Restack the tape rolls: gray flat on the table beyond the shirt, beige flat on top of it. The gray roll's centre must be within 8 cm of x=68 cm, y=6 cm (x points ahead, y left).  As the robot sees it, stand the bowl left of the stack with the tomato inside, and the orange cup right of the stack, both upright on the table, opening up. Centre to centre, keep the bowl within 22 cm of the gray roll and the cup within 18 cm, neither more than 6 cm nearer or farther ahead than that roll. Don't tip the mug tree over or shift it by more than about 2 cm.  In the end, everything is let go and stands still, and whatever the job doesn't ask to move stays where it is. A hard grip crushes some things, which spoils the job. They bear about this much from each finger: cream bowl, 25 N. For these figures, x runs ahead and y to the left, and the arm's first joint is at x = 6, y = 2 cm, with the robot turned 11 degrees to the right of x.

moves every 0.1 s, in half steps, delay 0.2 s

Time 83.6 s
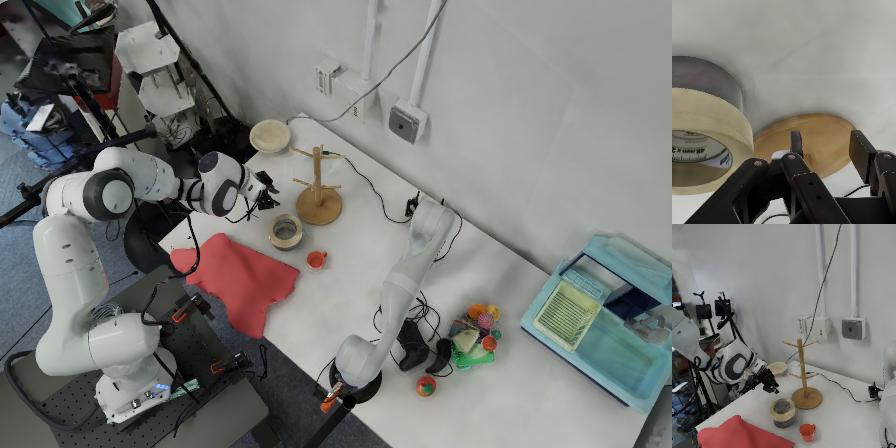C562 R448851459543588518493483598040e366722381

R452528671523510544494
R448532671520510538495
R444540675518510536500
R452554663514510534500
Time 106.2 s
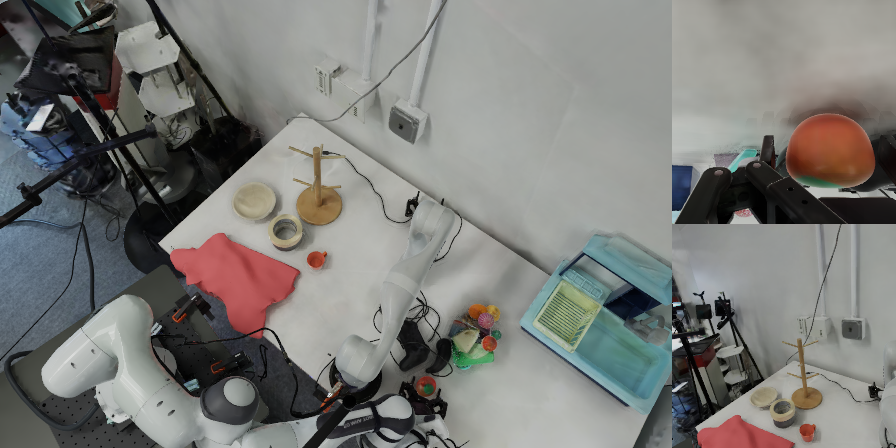C562 R570868307535561571410501544072e440778273

R498500500500498502460
R496502500500498502460
R496502500500498502460
R496502500500498502460
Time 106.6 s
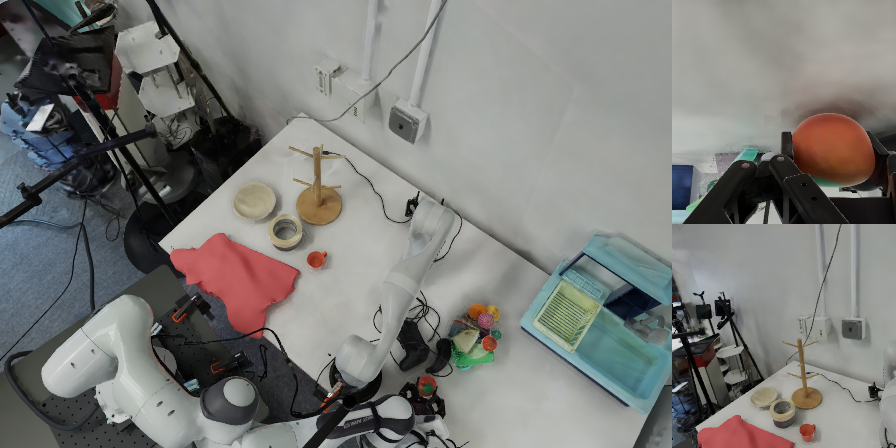C562 R570868307535561571410501544052e440778273

hold
hold
hold
R502502496
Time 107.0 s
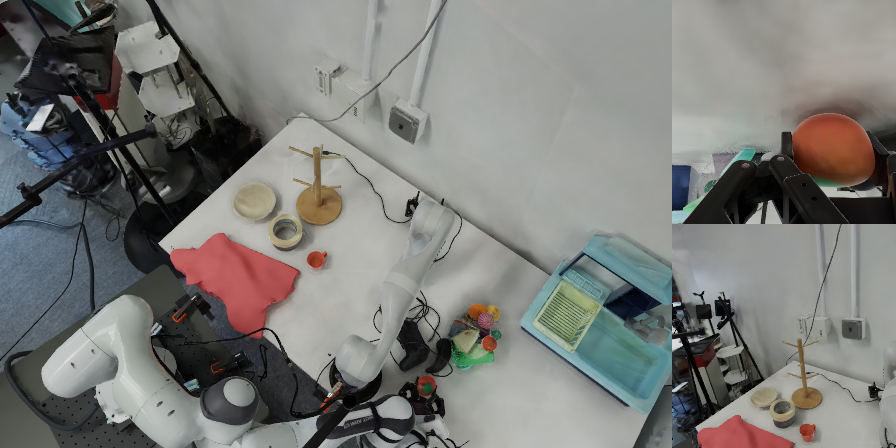C562 R569868308535560572410500543052e440778273

R498478488
R494456482
R469428458
R443402439
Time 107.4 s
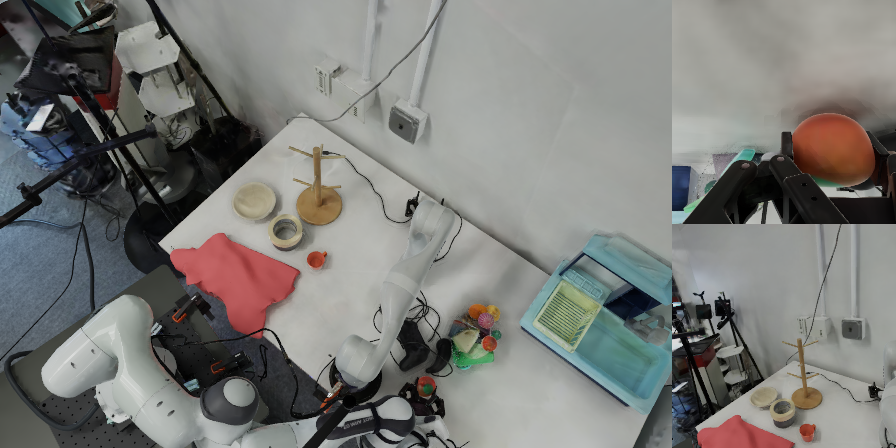C562 R569868307534561572410500543052e439777272

R401410417
R369430402e402366373
R345454400e387374379
R335468404
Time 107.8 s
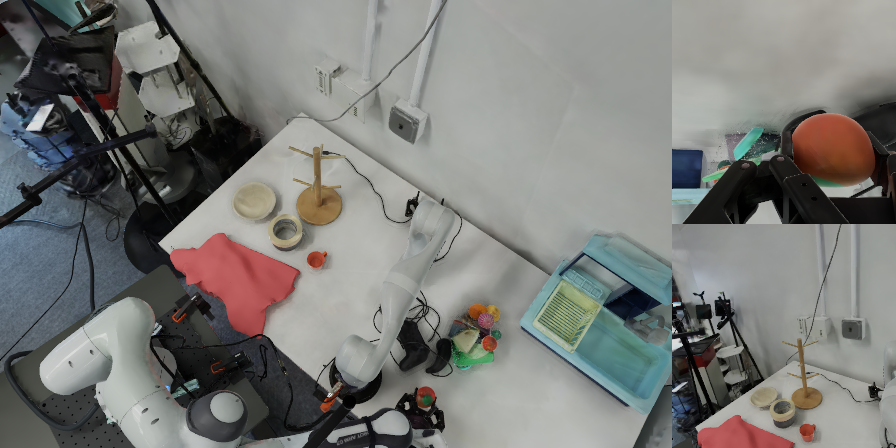C562 R565858296535560572410500544052e434769263

R335474410
R337476412
R335472424
R331466434
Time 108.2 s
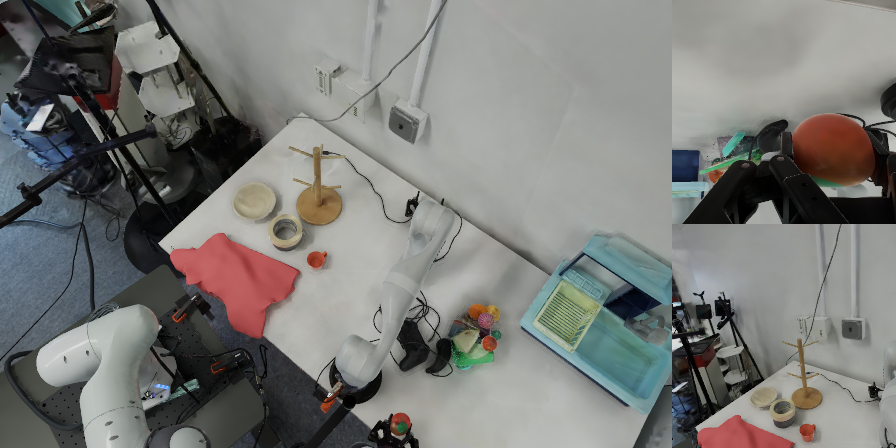C562 R544854278534560572410499543052e419758247

R322462468492494496490
R318456498486488496490
R323454550476474496490
R331454586464462496490
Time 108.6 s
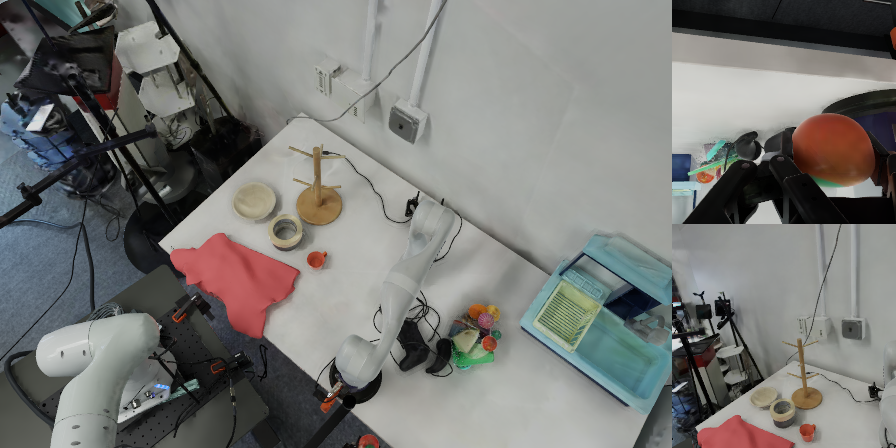C562 R521852265534560572410499543052e402748239

R345460620458454497490
R356464638456452497490
R364468646458452497490
R366472642462454498490e495350602
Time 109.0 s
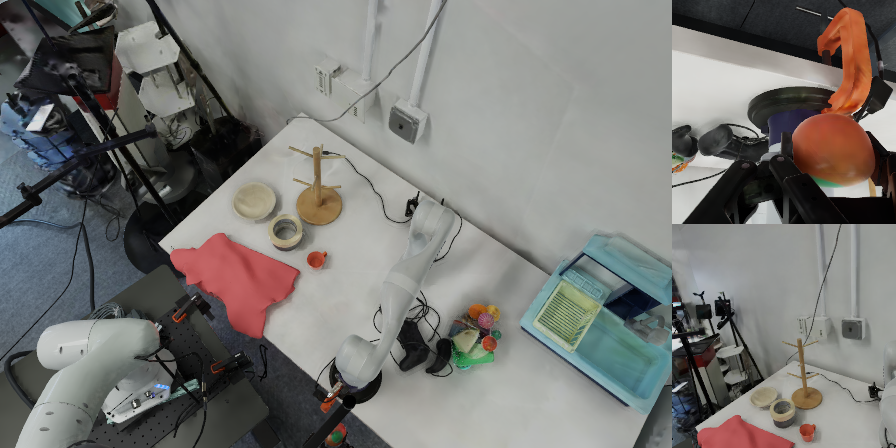C562 R500847276523567571404504527052e390732240

R368474638464454498490e497362606
R370478632464454498490
R376480631466452500490
R380484631468450500490
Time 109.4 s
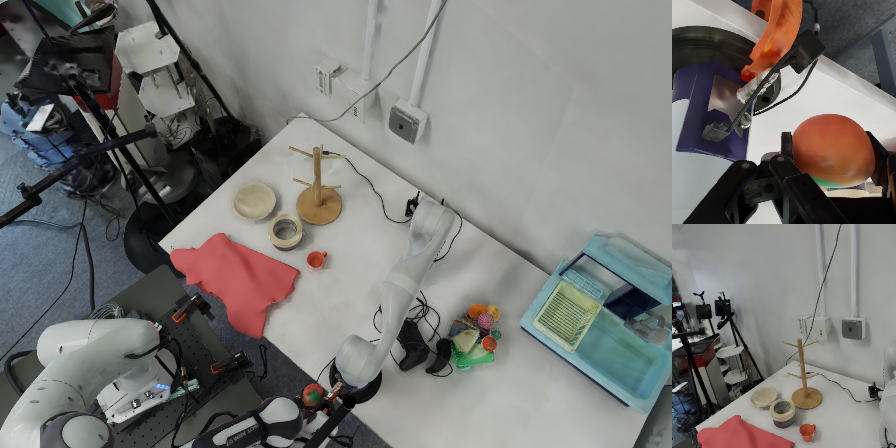C562 R484843299507575565400506504052e390717249

R390490631470450500490
R398494633472450500490
R410498637474460498490
R418500641476472496490
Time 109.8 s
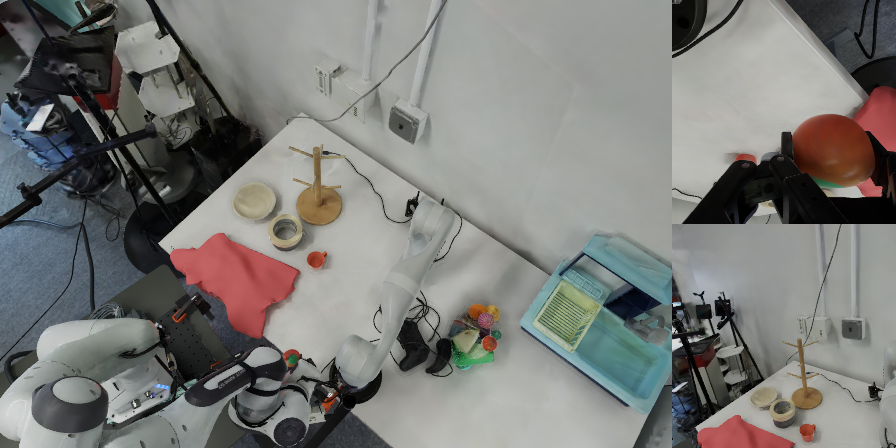C562 R467840322490581559402503480052e392706260

R424504643480482494490
R428506645484490494490
R436508649486494492490
R442508653488498492490
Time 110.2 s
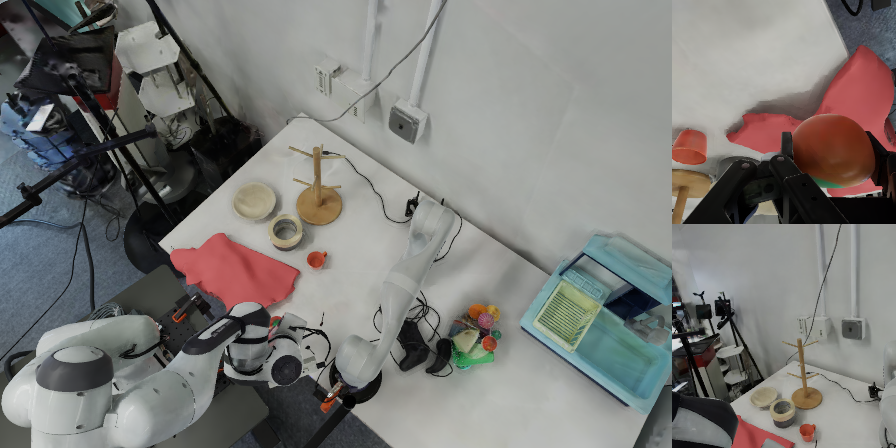C562 R455839345481584551407500465052e397700270

R450508655488498492490
R454510657488498492490
R460510658488498492490
R464512656490500490490
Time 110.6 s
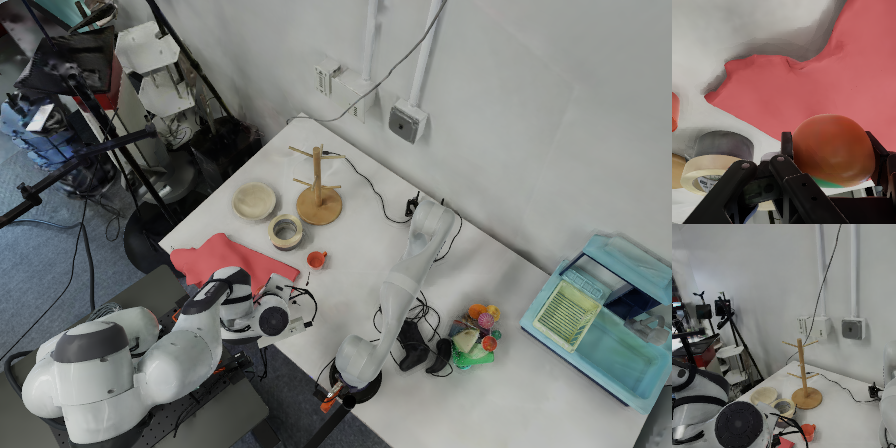C562 R445839369480585548408499462052e406699281

R472512658490500490490
R476510660492500490490
R478508662492500490490
R478504664494500490490
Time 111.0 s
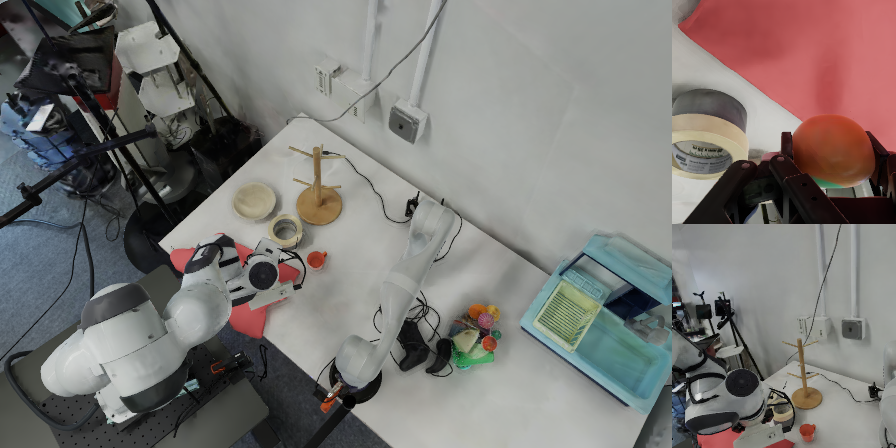C562 R436841394479587544408498460052e416700299

R480504668494500490490
R480506670496500490490
R482510674496500490490
R482512676498502492490
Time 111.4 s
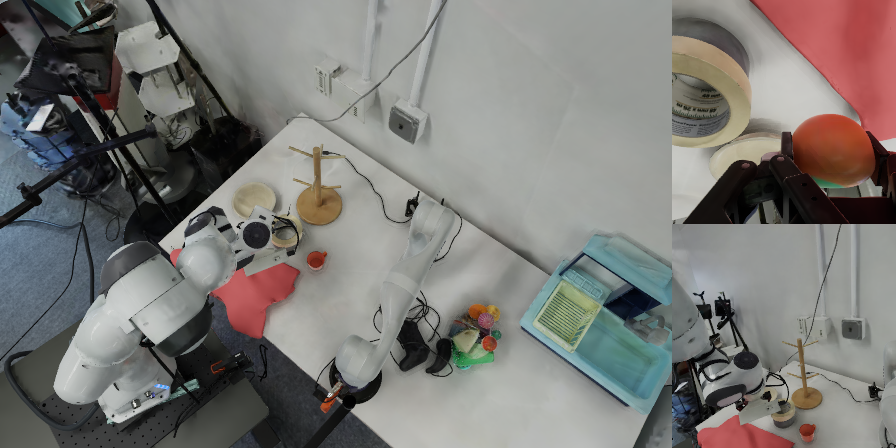C562 R430843418479589541409498458052e420703321

R486522678498502494490
R488532678498500496490
R494558654
R500580632
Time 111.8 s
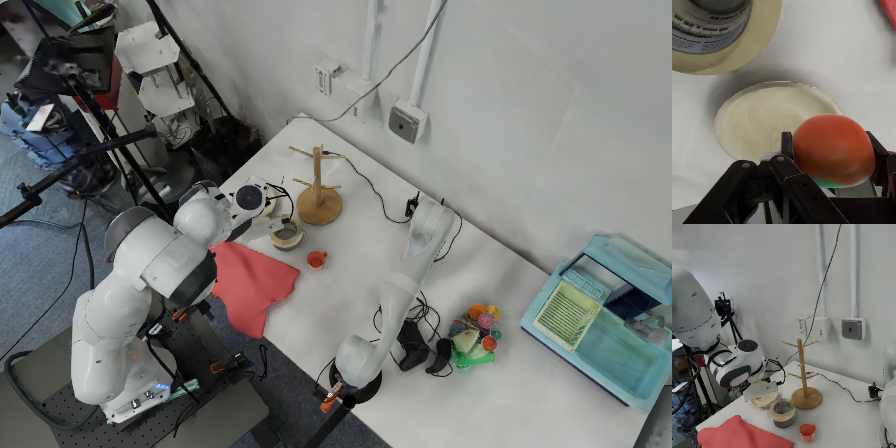C562 R426845443483591539409501458052e417707342

R505600586
R509612552
R510598528
R508578518
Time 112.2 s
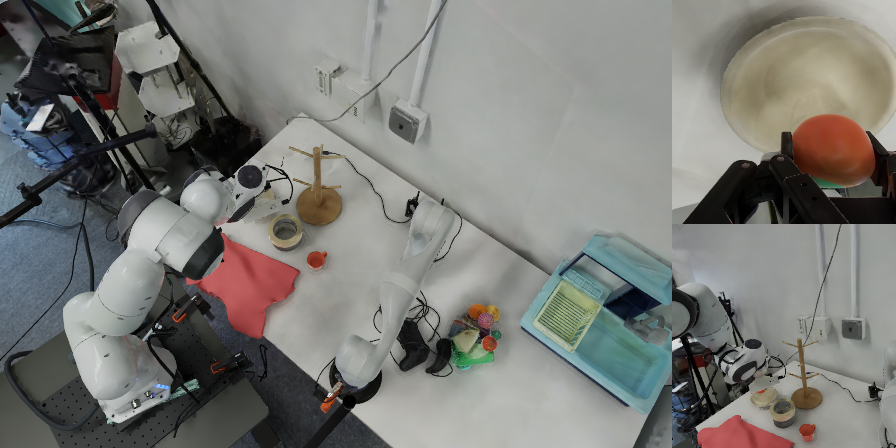C562 R425854460483591537410500457052e417717357

R506544516
R502520516
R500504516504498496490
R500498514504496494490
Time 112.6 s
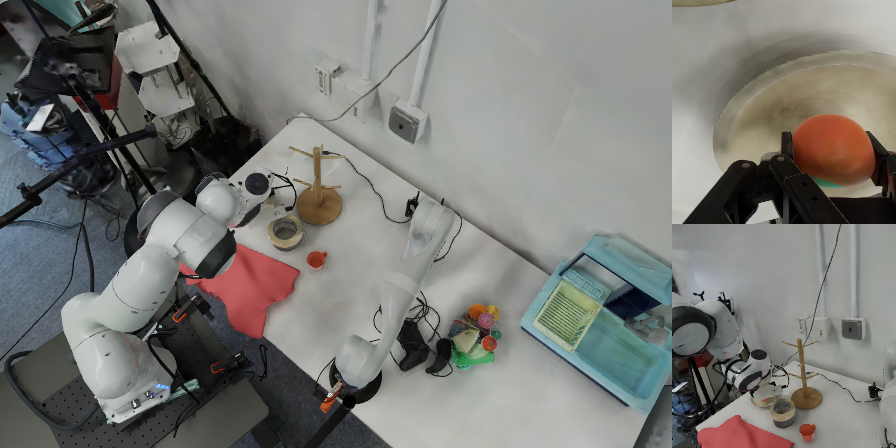C562 R426866461481591536409498458052e420726361

R498498510502496494490
R496500508502496496490
R496500504e500502502
hold
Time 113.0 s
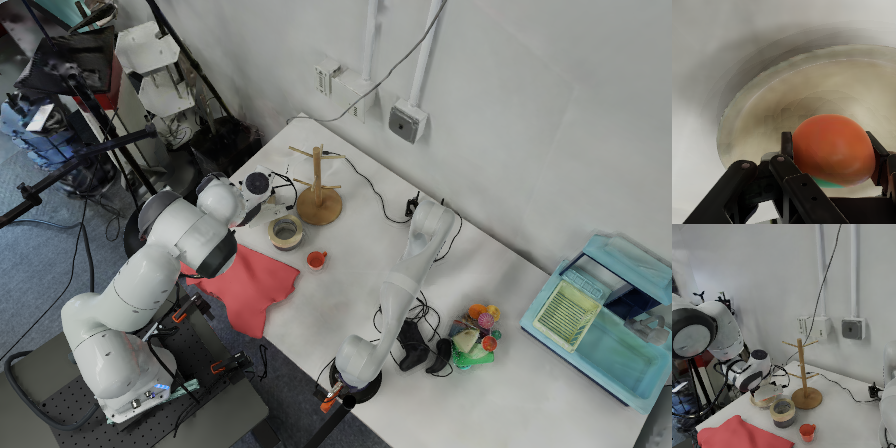C562 R426866462482591537410499457052e420727362

hold
hold
hold
hold
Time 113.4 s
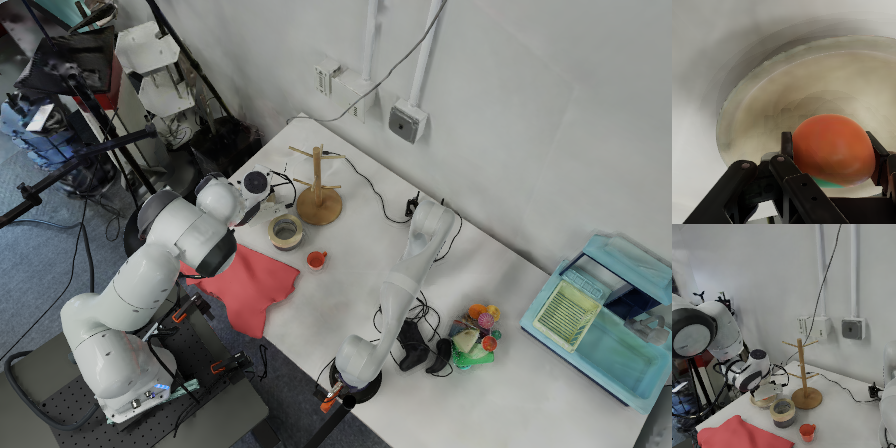C562 R426866463483591537410501456052e420727362

hold
hold
hold
hold
R500498498500502500522
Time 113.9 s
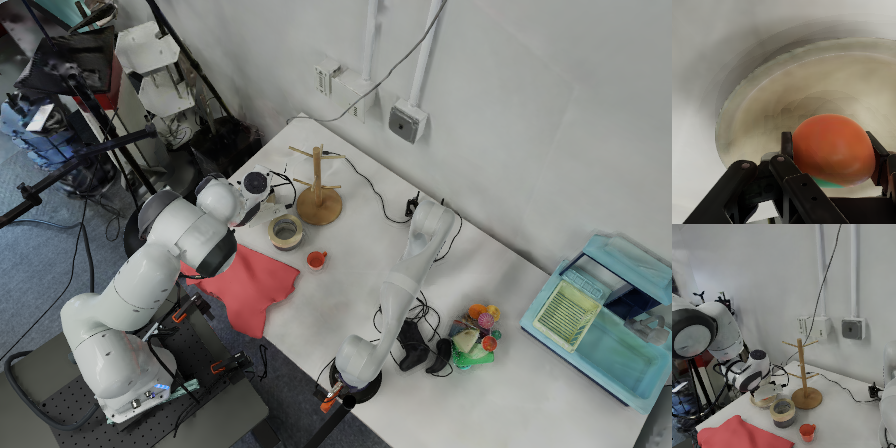C562 R426867463483591537410501456052e420728363

R500498498500500500522
R498498500500500500522
R498498500500500500515
R498498500500500500506
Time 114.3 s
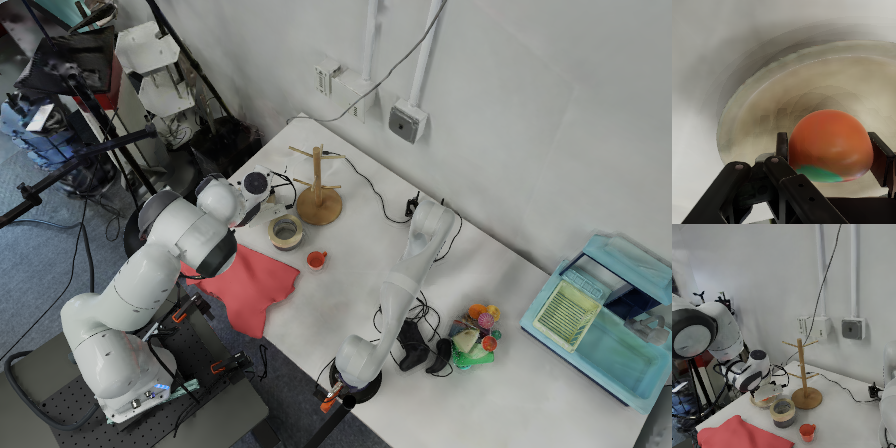C562 R426867463483591537410501457063e420728362

hold
hold
hold
hold
